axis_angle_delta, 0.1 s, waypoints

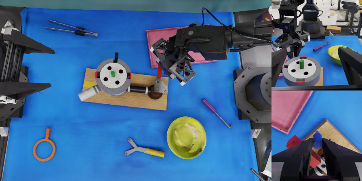R 71 -119 72, -1 -2 -100, -77 -64 2, 12. L -6 179 303, -1 -100 -1, -100 1 3, 67. Camera -129 7 668, 21 -3 -98, 1 -100 3

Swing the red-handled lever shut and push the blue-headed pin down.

right position: 1.2 1.3 0.0; rotation: -0.29 -0.59 -0.75 0.8; gripper: 0.0
left position: 0.0 0.0 0.0; rotation: -0.36 -0.91 -0.19 0.1
